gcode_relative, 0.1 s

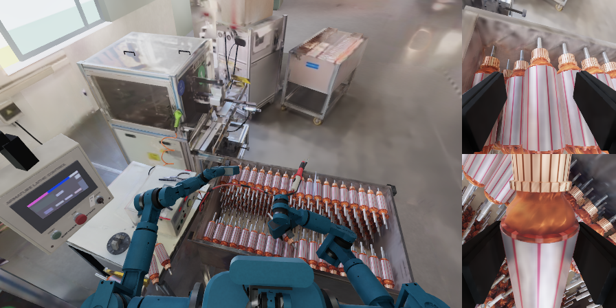R 412 -156 124, 0 -20 -98, -50 85 -17, 47. L 817 111 126, 68 -37 -64, -22 -93 30, 53. Camera -116 59 1202, 70 5 -71, 5 -100 -2

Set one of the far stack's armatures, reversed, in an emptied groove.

T1 G91 G1 X-1.2 Y-4.0 Z-16.3 A-2.4 B-1.7 C-5.4 S1.8
T2 G91 G1 X0.0 Y0.0 Z0.0 A0.0 B0.0 C0.0 S52.2
